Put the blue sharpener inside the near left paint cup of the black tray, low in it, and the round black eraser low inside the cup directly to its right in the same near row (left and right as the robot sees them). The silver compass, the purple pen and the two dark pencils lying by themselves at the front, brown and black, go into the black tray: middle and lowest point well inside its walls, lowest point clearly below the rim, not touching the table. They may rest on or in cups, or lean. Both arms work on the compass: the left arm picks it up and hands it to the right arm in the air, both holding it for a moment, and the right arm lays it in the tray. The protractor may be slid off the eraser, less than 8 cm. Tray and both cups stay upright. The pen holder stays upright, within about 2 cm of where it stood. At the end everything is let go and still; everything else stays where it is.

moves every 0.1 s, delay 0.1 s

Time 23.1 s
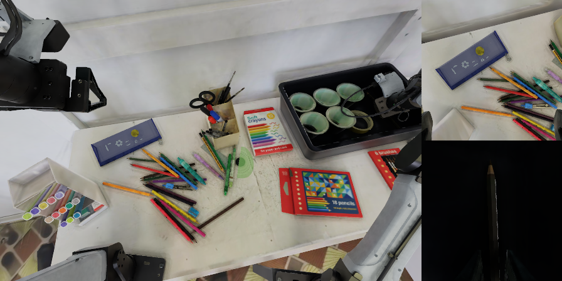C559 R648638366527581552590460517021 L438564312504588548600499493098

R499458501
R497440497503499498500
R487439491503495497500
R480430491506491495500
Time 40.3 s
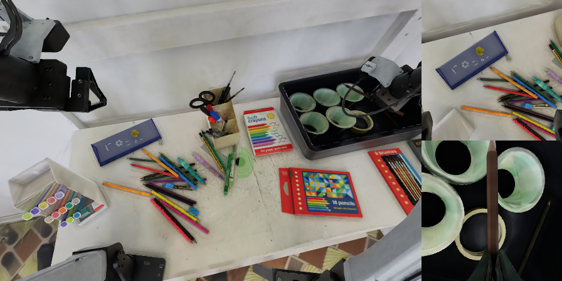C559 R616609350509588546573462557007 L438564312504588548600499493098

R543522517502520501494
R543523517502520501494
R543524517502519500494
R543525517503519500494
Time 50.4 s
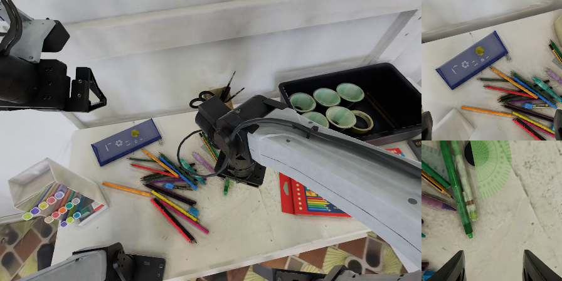C559 R515617293509599508594495466047 L438564312504588548600499493098

R466506481497509504500
R458506479497508504500
R468505484497508504500
R468505484497508504500
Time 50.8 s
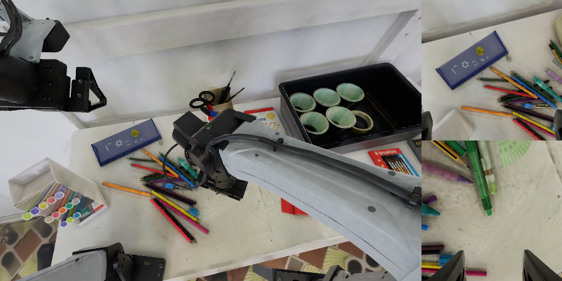C559 R505619287506600504592496461047 L438564312504588548600499493098

R465505483497508504500
R458506479497508504500
R468505483497507503500
R473510486498507503500
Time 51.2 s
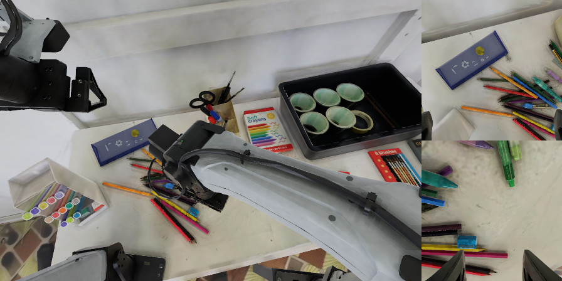C559 R495621281504600502590497456047 L438564312504588548600499493098

R475513489498506503500
R475515489498505503500
R478514489498504502500
R481511491498504502500
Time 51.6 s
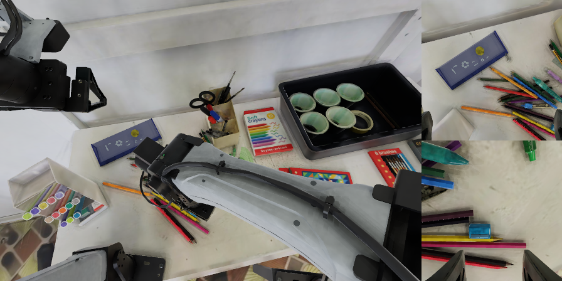C559 R488624278502600500588499452047 L438564312504588548600499493098

R485509492499503502500
R489509495
R492510496
R496513495
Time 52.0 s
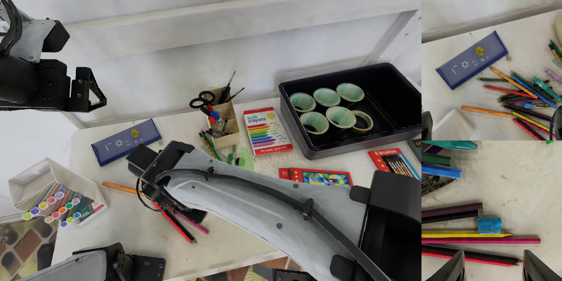C559 R485626277499600500586501449047 L438564312504588548600499493098

R498515494
R500518493497500498500
R502518492497500497500
R503516491497499497500
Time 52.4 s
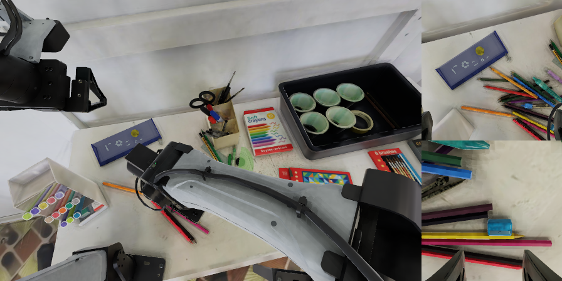C559 R483628278497600501586503449047 L438564312504588548600499493098

R504513491497499497500
R503511491498499498500
R503511491498499498500
R503511491498499498500
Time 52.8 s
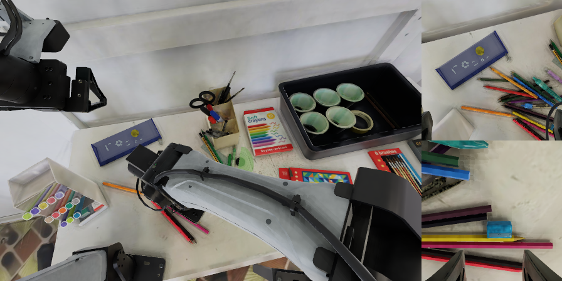C559 R483629278498600501586502449047 L438564312504588548600499493098

R502508493
R501505496
R501503498
hold
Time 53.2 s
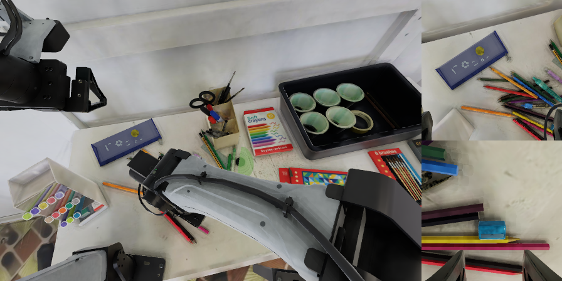C559 R484631276499600499586500449047 L438564312504588548600499493098

hold
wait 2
R500504501
R500508501500499499500
R501512501
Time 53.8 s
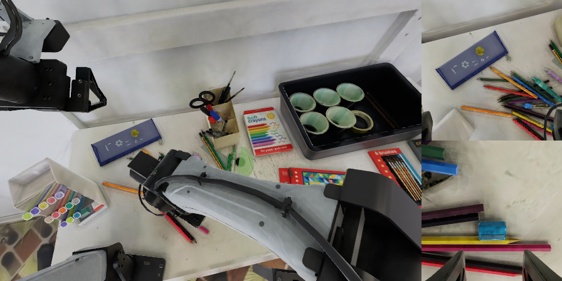C559 R484632276499600499586500449047 L438564312504588548600499493098

R501513500
R501512500
R501509501500498500500
R501508501
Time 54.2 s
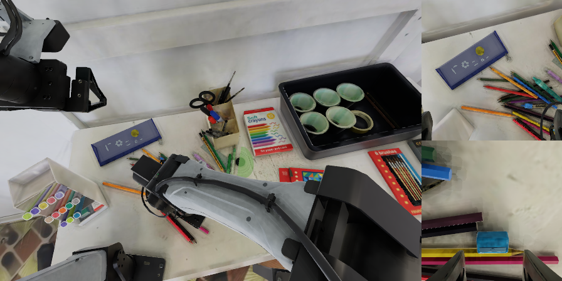C559 R484636276500600499586500449047 L438564312504588548600499493098

R501507501
R501507500
R501506501
R501506501
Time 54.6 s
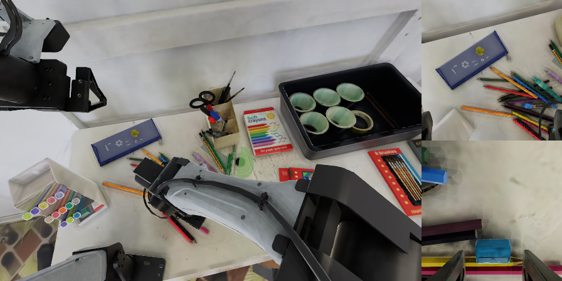C559 R484639276499600499586500450047 L438564312504588548600499493098

R501504501
R501502500
hold
hold
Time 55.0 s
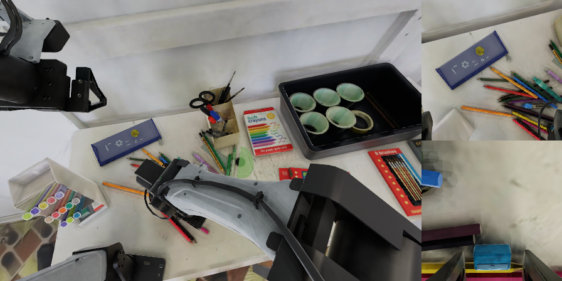C559 R484640276500600499586500450047 L438564312504588548600499493098

hold
R500500501500499500460
R500500501500499500460
R500500501500499500476
R500500501500499500476
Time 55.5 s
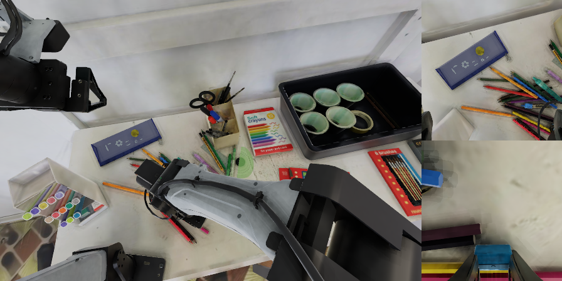C559 R484640276500600499587500450026 L438564312504588548600499493098

R500499501500500500476
R498492503
R495485504
R506474513
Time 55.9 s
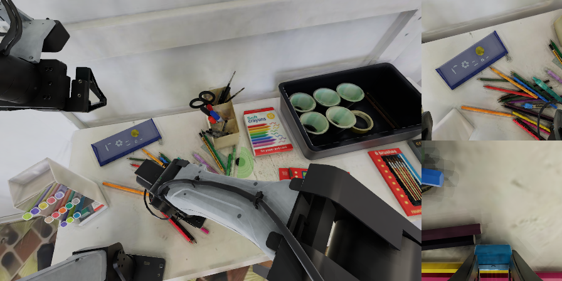C559 R484640276501600498587499451026 L438564312504588548600499493098

R515464523502500502490
R525466529503499504490
R526466536505499506490
R529471534505498506490
